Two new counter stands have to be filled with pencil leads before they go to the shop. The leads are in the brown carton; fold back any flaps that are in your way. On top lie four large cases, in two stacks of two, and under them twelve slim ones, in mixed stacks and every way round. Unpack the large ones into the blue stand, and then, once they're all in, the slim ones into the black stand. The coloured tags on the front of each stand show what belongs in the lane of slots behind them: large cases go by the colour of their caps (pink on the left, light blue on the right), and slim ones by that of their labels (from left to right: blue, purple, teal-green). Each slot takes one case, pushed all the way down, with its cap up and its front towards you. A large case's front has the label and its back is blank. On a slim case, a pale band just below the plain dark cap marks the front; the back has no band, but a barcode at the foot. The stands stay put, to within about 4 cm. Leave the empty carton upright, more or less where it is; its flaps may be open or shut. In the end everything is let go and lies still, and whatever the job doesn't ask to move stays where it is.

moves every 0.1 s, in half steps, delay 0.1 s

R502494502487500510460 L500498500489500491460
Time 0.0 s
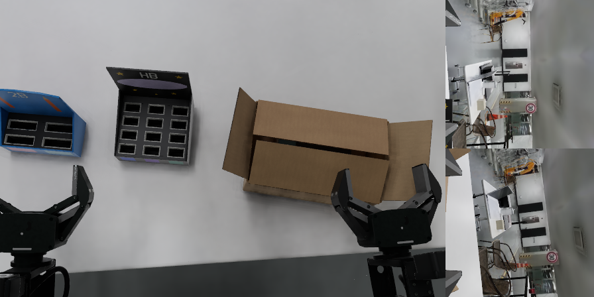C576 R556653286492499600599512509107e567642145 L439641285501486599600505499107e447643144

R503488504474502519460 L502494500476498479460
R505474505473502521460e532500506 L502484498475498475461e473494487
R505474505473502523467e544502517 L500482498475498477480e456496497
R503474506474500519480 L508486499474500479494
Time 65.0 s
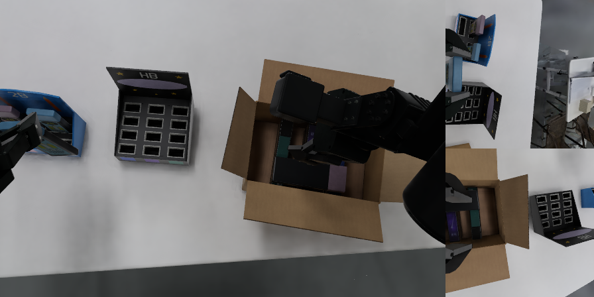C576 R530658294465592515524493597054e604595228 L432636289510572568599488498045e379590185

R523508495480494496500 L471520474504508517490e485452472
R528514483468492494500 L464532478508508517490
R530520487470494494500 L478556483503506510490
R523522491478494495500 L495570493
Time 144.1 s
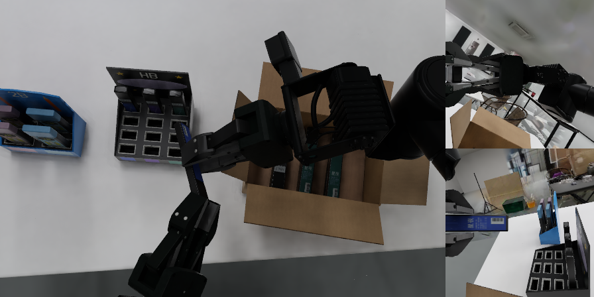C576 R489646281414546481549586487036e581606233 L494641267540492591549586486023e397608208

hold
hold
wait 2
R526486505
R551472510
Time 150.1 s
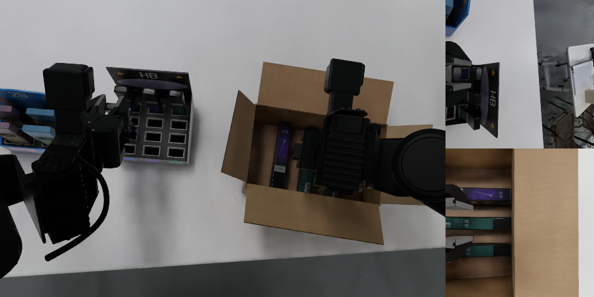C576 R539683291504598519599500483035e598600229 L459661307505571571600500493023e395601211

R500512498 L500500514
R500514498 L502502514
R500512498 L501504512
R500512498 L501508510
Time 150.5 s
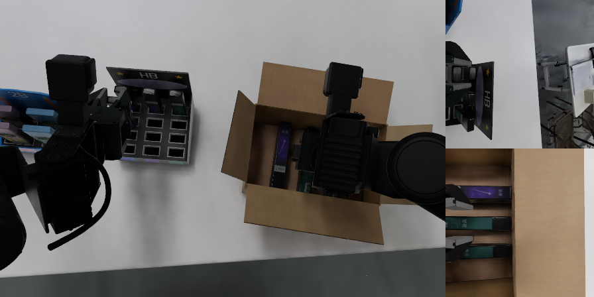C576 R539685290504598519599500483035e598601228 L459661309506570571600500493023e396602212

R500514500 L499510508
R500512500 L499508506
R500512500 L500510504
R500512500 L500514500
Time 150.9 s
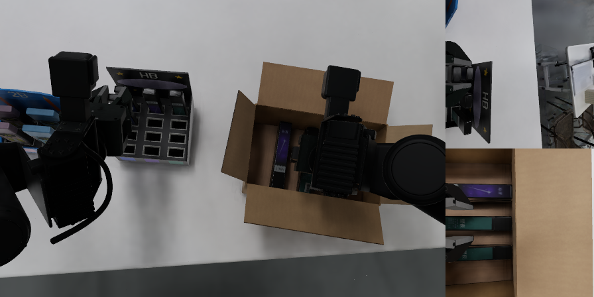C576 R539687291504598519598500483035e597602228 L459663311505570571600500493023e397603213

R500512498 L500516498
R500512498 L500516500
R500514500 L500514500
R500512500 L500514498
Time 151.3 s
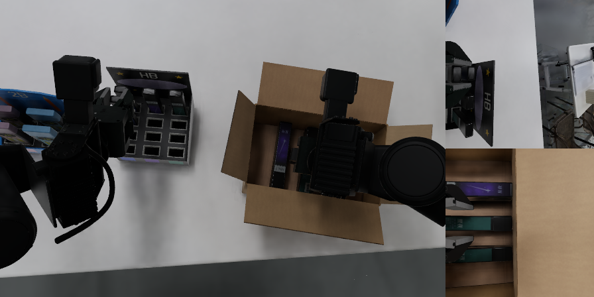C576 R539690290504598519598500483035e596603228 L459666311505570571600500493023e398604213

R500512500 L500514500
R500514500 L500516500
R500512498 L500514500
R500512498 L500514498
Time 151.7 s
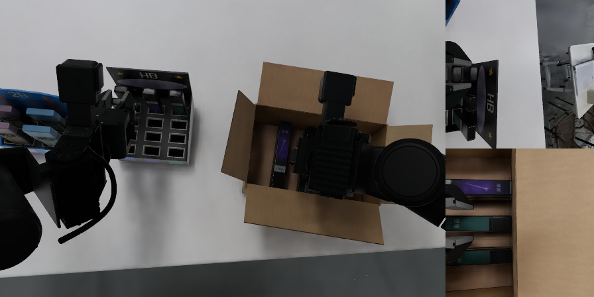C576 R539692290504598519598500483035e595604228 L459669311505570571600500493023e399605213

R500514500 L500514500
R502514500 L500514500
R502506498498502500475 L500508500498502500514
R500502498500502500475 L500502498498502500508
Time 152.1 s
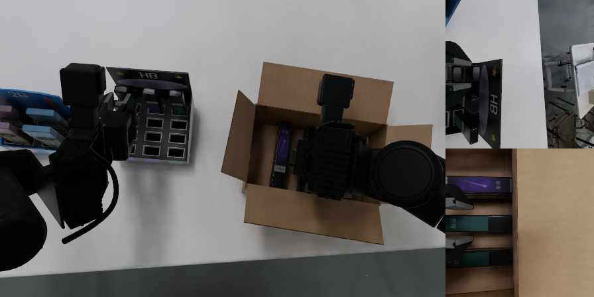C576 R539695290504598519598499482026e595605228 L459671311506571571600500492024e399605213

R498500500500500500484 L498500500500500500505
R500500500500500500488
R500500500500500500488
R500500498500500500488
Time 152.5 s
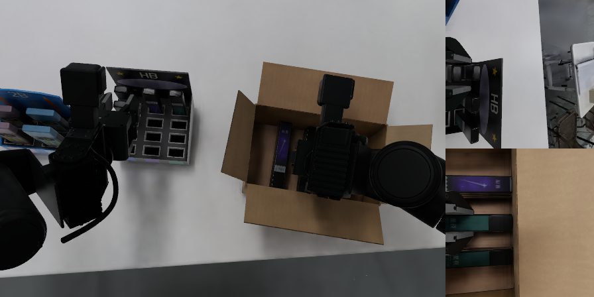C576 R539695290504598519598500482022e595604228 L459671311506571571600500492031e398604212

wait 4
R500468500 L499468490
R500438500 L499438478
R497404510 L501412478
R497390508 L503410476502502496500
R497398510 L506430483501506492511
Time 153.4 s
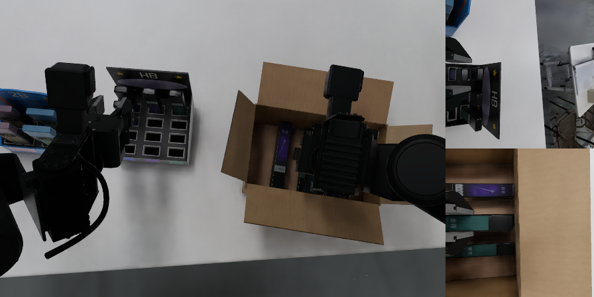C576 R539679289505598518598499481022e599600228 L459657305507571570600499491031e394600210

R497414508 L506452487499510492511
R497420506 L508464487499512492508
R497448506 L505474495501506494500
R492448503503494506490 L509480493499510488500
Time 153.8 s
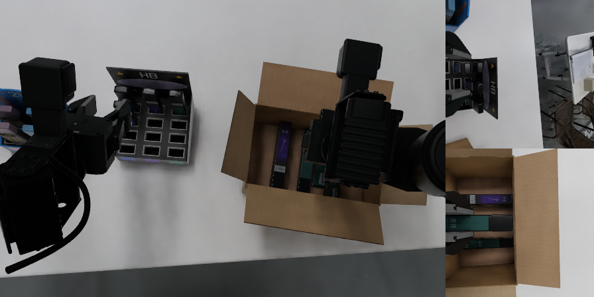C576 R539665290504598519598499482022e603594228 L460650302515571569599494485041e390595207

R489436495501492510490 L516478486496520479500
R492446503503494506490 L505482493497514488500
R482466498504488515490 L507480493499514488500
R469474486505478523490e525480489 L518476486496522479500
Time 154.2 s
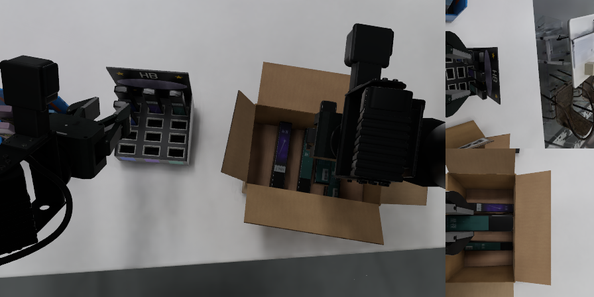C576 R536656289495598519599507489022e606591227 L463648299532570564594482472041e387592204

R470472482507476527490e528480485 L514472488497522477500
R470474480507476527490 L511472489497522477500
R470476482505476527490 L512476487496522479500
R466476482505474527490 L509474489496522479500
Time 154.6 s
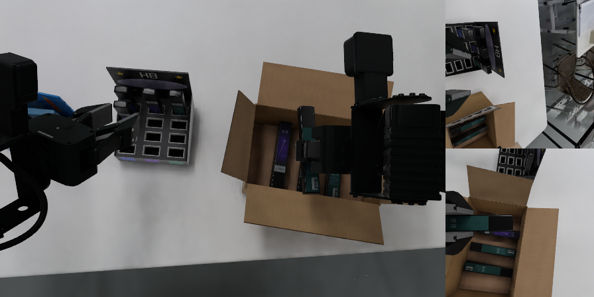C576 R529651284471594520596528507022e611589225 L468643295555565553583465457041e385590202

R468476482507476527490 L512474487497522477500
R468476480507476527490 L509474489496522479500
R468478480505474527490 L512476487496522479500
R468476480505476527490 L513472491497522477500
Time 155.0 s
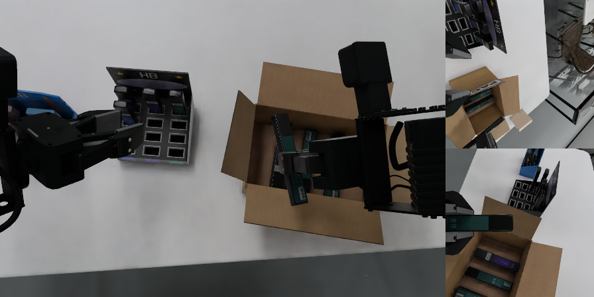C576 R521647280449584516585546527022e613589222 L471638290573556539567451445041e384589201

R470476484505478527490 L516474488497524477500
R468478482505476527490 L516474488497522477500
R470478482505476527490 L516476488494522479500
R468476480505476527490 L516476488494524479500
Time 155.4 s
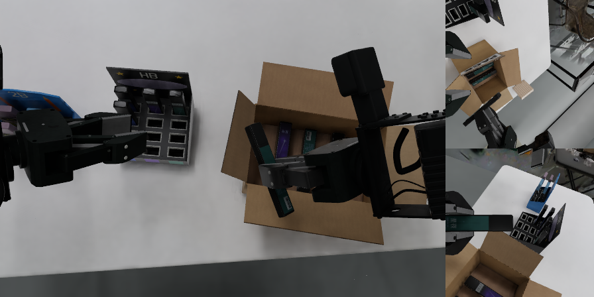C576 R514642276431572508567560543022e614590222 L474633286587543523547439436041e386589203

R466476480505476527490 L516476488497524477500
R466478480505476527490 L516478486497522477500
R466478482505476527490 L516480486495522477500
R466478480505474527490e485524504 L518478486495524477500
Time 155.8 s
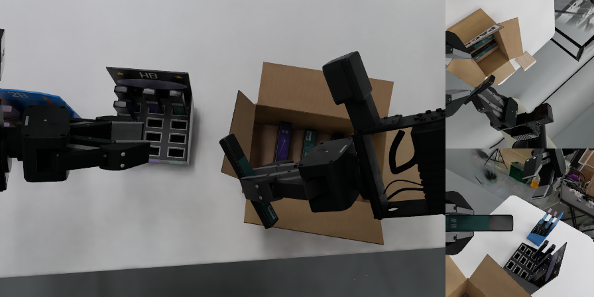C576 R507638271417556497545570556022e612593222 L478628282596528504523430432041e388591207

R479486489504486517490e490520503 L511488495497514488500
R481488492502490514490 L508488497499510490500
R479484487504484519490 L509484491498514486500
R477484487502484516490 L511486491497514488500
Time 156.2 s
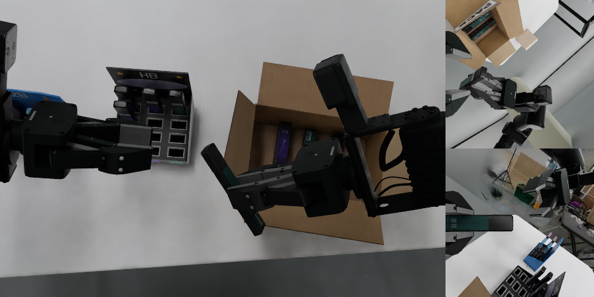C576 R503635268412545487528573562022e611595222 L480625280598517492508427432041e391593211

R488490497501494508490 L506492497499508494500
R488492499501494508490 L506492499499506494500
R489490495503492510490 L506492497499508492500
R487490494503492510490 L506492497499508492500
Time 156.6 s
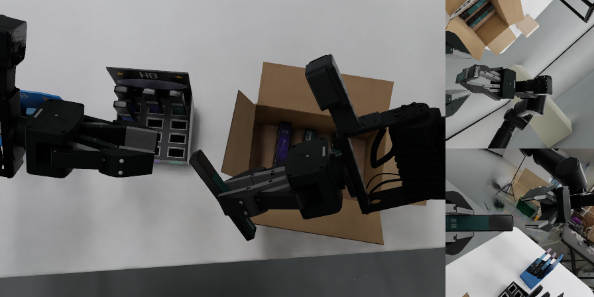C576 R500633267410539482519574565022e609597223 L481624278598512486499426432041e393594213

R487492492501492508490 L506492497499508492500
R487492492501492508490 L506492497499508492500
R489494495501492508490 L506492497499506494500
R492496499501496506490 L504494500
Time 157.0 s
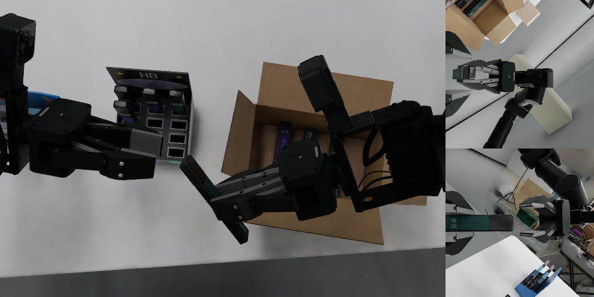C576 R498631265409533477510574566022e608597224 L482622277598507480492426434041e395594215

R496500502 L502498502
hold
hold
hold
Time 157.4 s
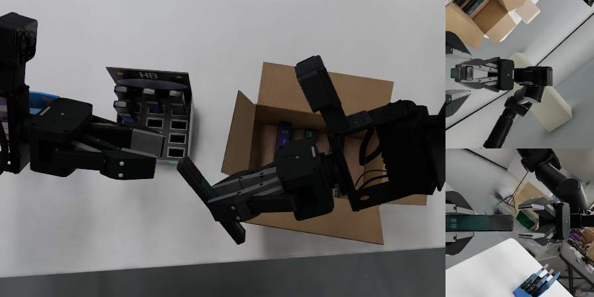C576 R498631265408532477509574567022e607598224 L482622277598506480491426434041e396595215

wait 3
L516500498
L531502494
L540502489
L540502489
L523500493500500498469
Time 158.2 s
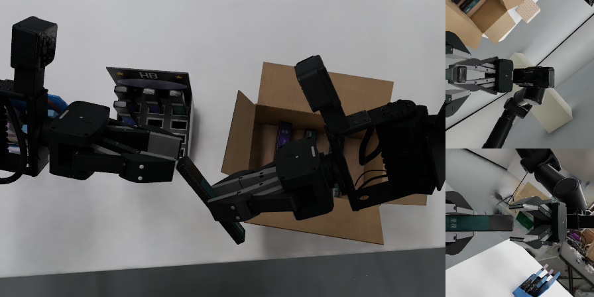C576 R498631265408532477509574567022e607598224 L489623276598507480492426433041e397596216

L506498497500500498469
L500498500500500500478
L500496500500500500488
L500496500500500500488
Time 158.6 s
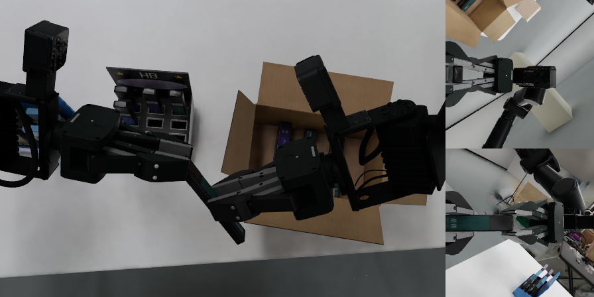C576 R498631265408532477509574567022e607598224 L490623276598506480491426434023e397596216

L500496500500500500488
R502500500500500500518
R502500500500500500518
R500500500500500500514
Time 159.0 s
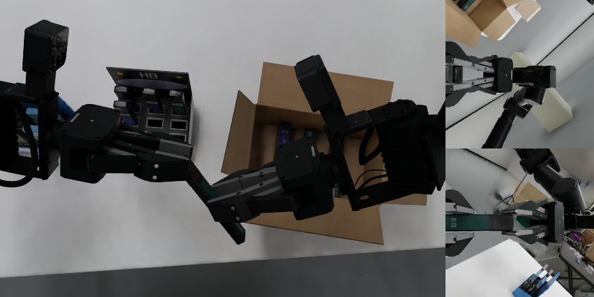C576 R498631265408532477509574567036e607598224 L490623276598506480491426433023e397596216

hold
hold
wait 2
R528490505
R557480513
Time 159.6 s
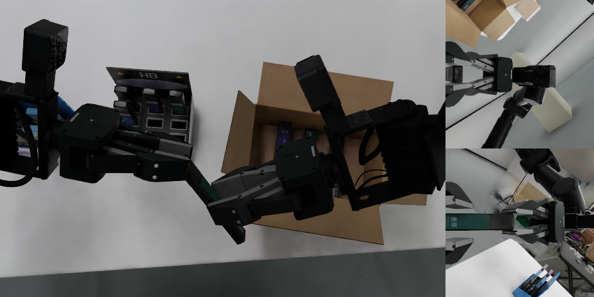C576 R499631265408532477509574566039e608597223 L490623276598506480491426434023e397596216

R570476520
R544494521499510488495 L497504506503488510490
R521516523497520477495 L495508511504476521490
R512522516495520477500 L493506509505474523490
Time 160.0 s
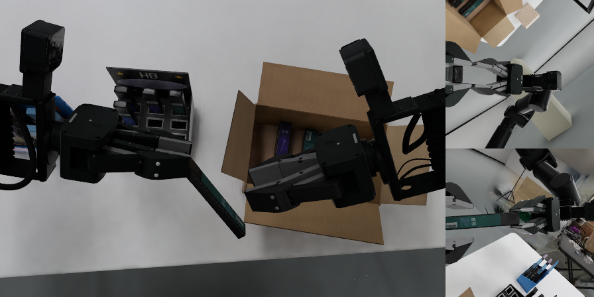C576 R509630270410539483520574564036e612593221 L489624278598514490504427432023e394595214

R514522516495520477500 L495508507505476523490
R514520518497520475500 L495506507505476523490
R514520518497520475500 L495506509505476523490
R512522516497520477500 L495506509505476523490
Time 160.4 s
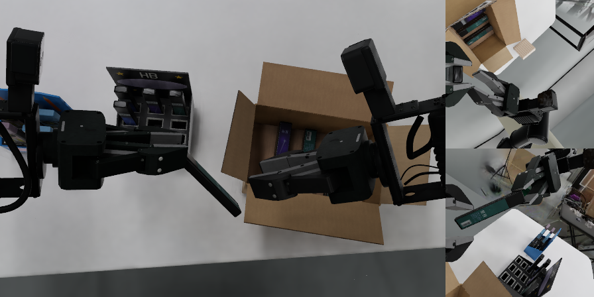C576 R512635274417555496543570557035e613592221 L488626280594532510530432433023e389592208

R512526516495520475500 L495506509505476523490
R512524516495522475500 L495504507505476523490
R512522518497522477500 L495504509505474523490
R510524515495520477500 L495504509505474523490
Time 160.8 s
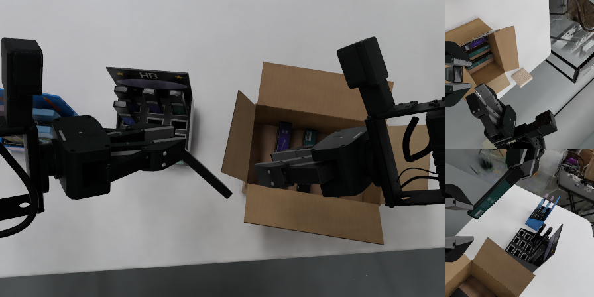C576 R515641278428569507564562545035e612592222 L486627283583548529555442439023e386589205

R510524513495520477500e489508507 L495504509505476523490
R510524517497520475500e487510509 L495504509505476523490
R508524515495520477500 L497504510505476523490
R507524513495520477500 L497504510505476523490
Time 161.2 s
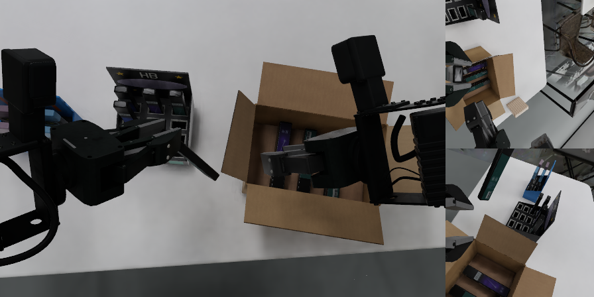C576 R518646282444582515581550532035e610593224 L484629286565560546575456450023e386589205

R510526515495520477500 L499506508506476521490
R509524513495520477500 L501506506506476521490
R508524515497520475500 L501508506503476523490
R508524515497520477500 L501510506503476523490
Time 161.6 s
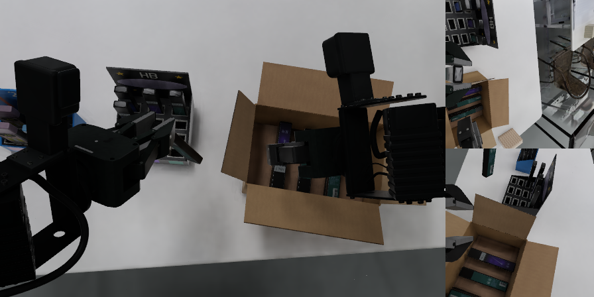C576 R522652286463591520593534516035e607593226 L482630289543568560590473466023e388590208

R508524515495520477500 L501514508505476523490
R510526515495520475500 L501520506505478523490
R508524515495520477500 L501522508503476523490
R508524515495522477500 L501532508504478521490
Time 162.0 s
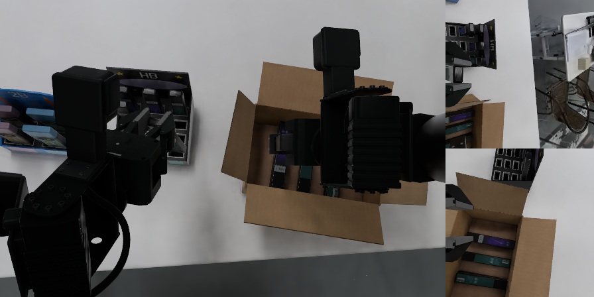C576 R524657289483596521598517500035e601595230 L480633291518571568598491484023e394594214

R508524517495522475500 L501542510504482519490
R505530511496516481500 L501562508501490510490
R503532506497510488500 L503572508
R505534505497508490500 L499572506498498502490
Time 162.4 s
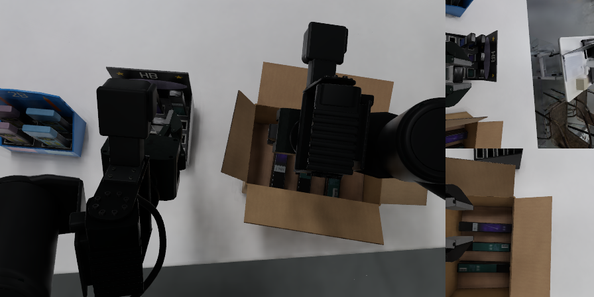C576 R527662293500598520599503487035e595596232 L480643294507570571600499492023e400599217

R500520502499504494500 L502542502
R498524498e495488507 L504534502
R500530498e495488507 L503536506
R504528500 L502540502
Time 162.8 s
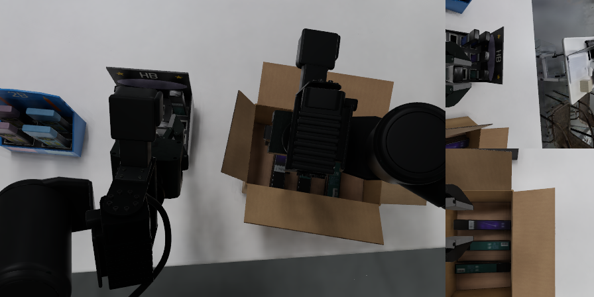C576 R527668293502598519599501485035e593596233 L480651295506570571600500493023e401603217

R500522500 L504532500
R498518498498502500500 L502526500
R498516498 L502522500
R498516498 L502520502
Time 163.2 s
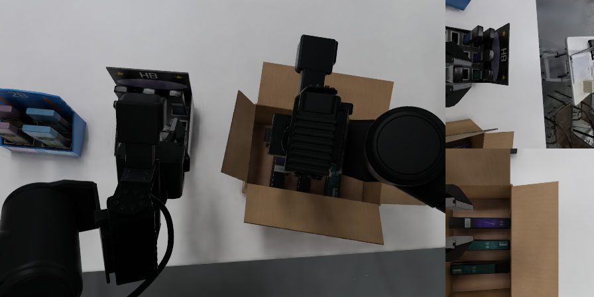C576 R527671293503598519599500484035e592596234 L480656296505570571600500493023e402605216

R498516498 L504520500
R498516498e495494505 L504520500
R498514498e495492505 L504518500
R500506500 L502512500
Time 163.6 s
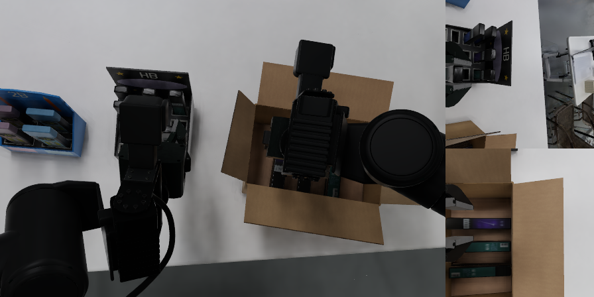C576 R527674293503598519599500484035e591597234 L480659296505570571600500493023e402606216

L502506498
L502504498
L502504498
L502504498
L502504498
hold
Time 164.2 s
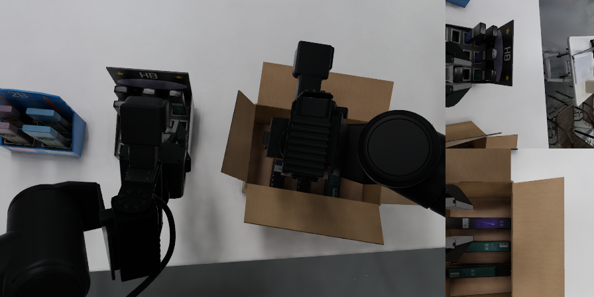C576 R527674293503598519599500484035e591596234 L480659296505570571600500493023e403606216

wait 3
R500504500 L501500506
R500510502 L501500512
R502514502 L500500516
R502516498 L500500516
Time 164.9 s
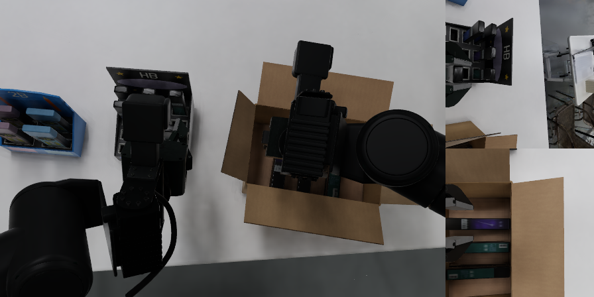C576 R527676294503598519599501484035e591596234 L480660298506570571600500492023e404606217

R502516498 L500498516
R500514498 L500498516
R500514498 L502498516
R500516498 L502498516
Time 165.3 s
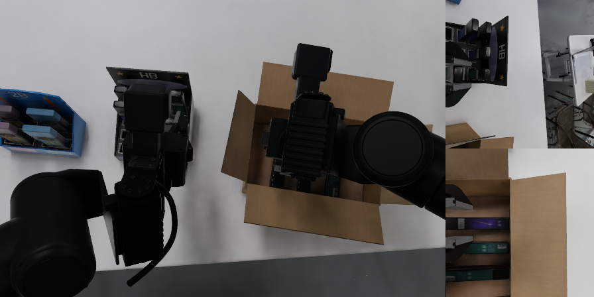C576 R527678294503598519599501484035e590597234 L480660301506570571600500492023e405606218

R502516500 L500498516498500500490
R502516500 L500498516
R500516498 L500496518
R500516498 L500496516
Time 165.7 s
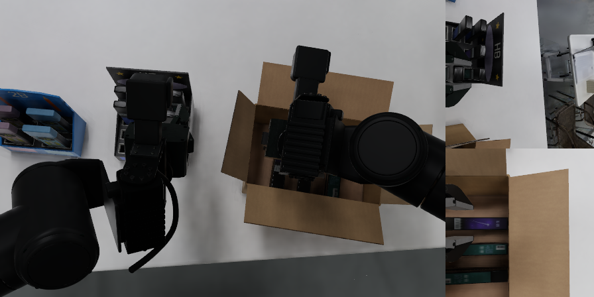C576 R527681294503598519599501484035e589598234 L481661304506571570600500492023e406606220

R500516498 L500496516
R502516498 L502498516
R502516498 L500498516
R502516498 L500502514
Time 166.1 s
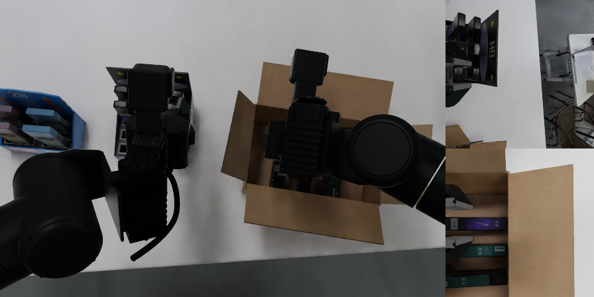C576 R527683294503598519599501483035e588599234 L481661306506571570600500492023e408606221

R500516498 L500504514
R500514498 L501506510
R500514498 L499508506
R500516498 L500512502
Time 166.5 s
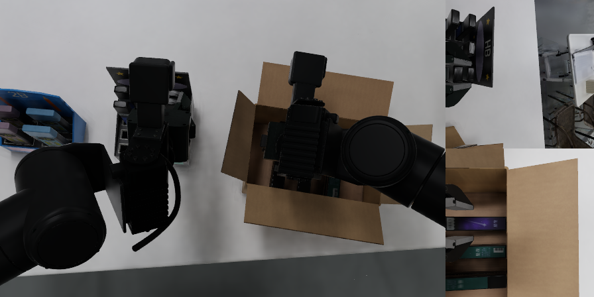C576 R527686295503598519599501483035e587600234 L481662309506571570600500492023e409606222

R500516496 L500514502
R502516496 L500516500
R502516498 L500514500
R500516496 L498516500
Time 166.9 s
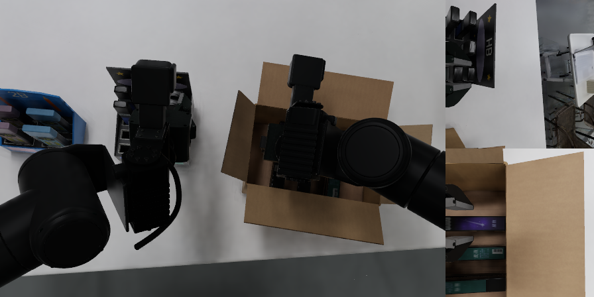C576 R527688295503598519599501483035e586601234 L481665309506571570600500492023e410607221

R500516496 L498516500
R500516496 L500516498
R500516498 L500514498
R500516498 L500514500
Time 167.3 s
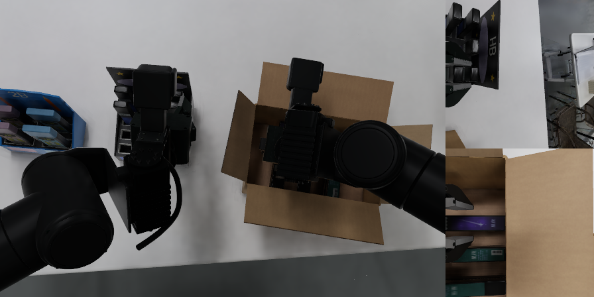C576 R527691295503598519599501484035e585602234 L481668309506571570600500492023e410608221

R500516496 L500516500
R500516496 L500516500
R500510496500498498475 L500510500500500500514
R502504496500498498475 L500502500500498500508
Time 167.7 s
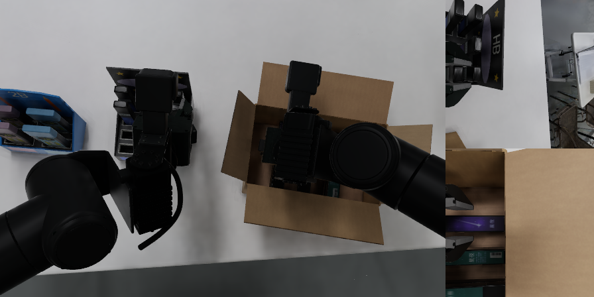C576 R527693295503598519599500484026e584603234 L481671309506571570600500492024e411609221

R500502496500500500484 L500500500500500500505
R500502496500500500488
R502502498498500500488
R502502498498500500488
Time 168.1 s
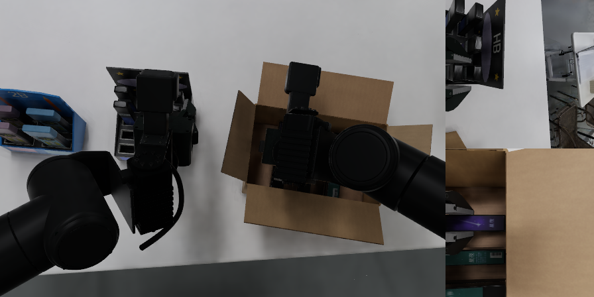C576 R527693295503598519599500484022e584603234 L481671309506571570600499492030e411609221

hold
hold
hold
hold
